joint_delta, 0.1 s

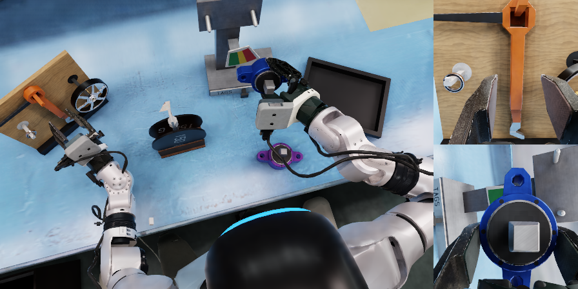R joints -29 -72 23 -49 -2 46 18, 333 -116 210, 87 38 -32, 40 -14 90, 60. L joints -24 23 -12 34 -20 -36 37, 374 306 127, 83 50 26, 51 -86 2, 38. Camera 80 40 720, 27 -6 -96, -23 -97 0

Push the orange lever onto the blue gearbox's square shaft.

R355562652547369521482459
